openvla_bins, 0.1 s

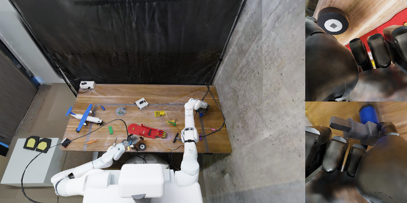R 458 90 1535, 6 68 73, -91 34 -24, 27, tips -27 -143 238, -27 -181 240, -7 -144 142, 13 -146 138, 32 -150 128. L -108 366 1343, 24 59 77, 24 -81 54, 82, tips -44 123 234, -45 220 234, -12 152 144, 5 158 133, 24 162 123. Camera 1373, 2 -55 -83

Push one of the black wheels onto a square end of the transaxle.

128 128 128 128 128 128 0 128 128 128 128 128 128 128 128 128 128 128 128 128 128 128 128 128 128 128 128 128 226 128 128 128 128 128 128 128 128 128 128 128 128 128 128 128
